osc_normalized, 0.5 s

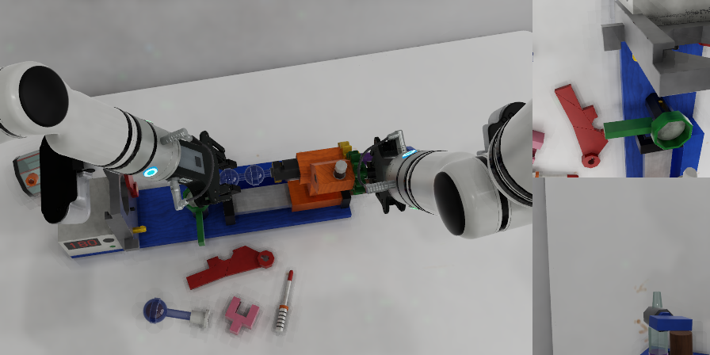R 434 -135 119, 51 0 -86, -86 -1 -51, 14. L 458 52 114, 17 -50 -85, 98 1 19, 26. Camera 110 55 785, 45 -7 -89, -15 -99 0

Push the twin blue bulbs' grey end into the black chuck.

[0.005, 0.000, 0.027, 0.000, 0.000, 0.000, 0.70, 0.000, 0.003, -0.004, 0.007, 0.001, 0.002, 1.00]
